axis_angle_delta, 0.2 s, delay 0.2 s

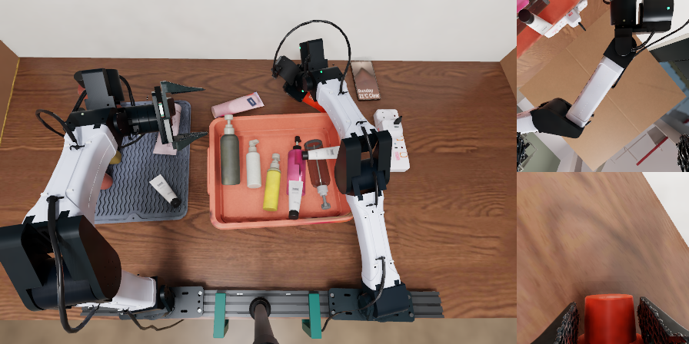R 648 -84 59, 58 25 -77, 75 -54 39, 38. L 390 151 279, 29 -94 -19, 74 9 67, 93. Camera 53 30 802, 36 -1 -93, 1 -100 2

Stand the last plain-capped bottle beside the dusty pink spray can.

right position: 0.5 0.1 3.2; rotation: 0.17 -0.99 0.00 3.1; gripper: 0.0
left position: 0.0 0.0 0.0; gripper: 9.3
